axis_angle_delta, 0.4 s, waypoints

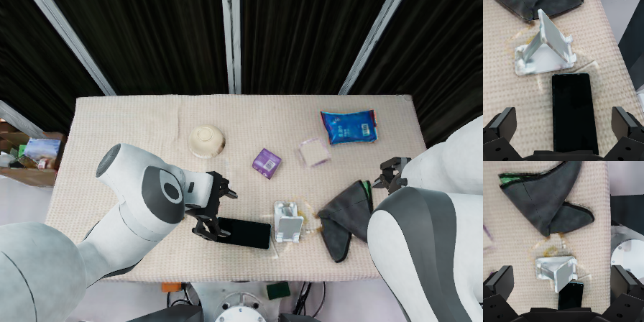R 340 -238 328, 3 1 -100, -100 -2 -3, 85. L 346 53 154, -6 -60 -79, -99 11 0, 85. Camera 196 6 860, 39 4 -92, 8 -100 -1

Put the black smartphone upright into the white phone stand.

left position: -1.3 0.6 -6.3; rotation: 0.69 -0.03 0.72 3.7
